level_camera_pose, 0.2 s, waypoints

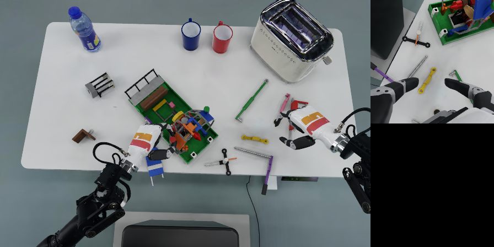R 271 799 219, -55 84 0, -34 -22 91, 33, tips -8 104 205, -9 160 209, -16 119 145, -37 123 145, -55 128 144. L -36 846 205, 81 59 9, 0 -15 99, 17, tips -16 125 183, -11 171 183, 1 134 131, 21 141 129, 39 150 128. Camera 1023, 0 96 29, 100 0 0
R568700305445584500466478591033t500500500i500500500m500500500r500500500l500500500 L491711301581559509500485599017t500500500i500500500m500500500r500500500l500500500

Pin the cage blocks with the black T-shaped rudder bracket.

R568700305445583499466478591037 L492711302579561507501488599000
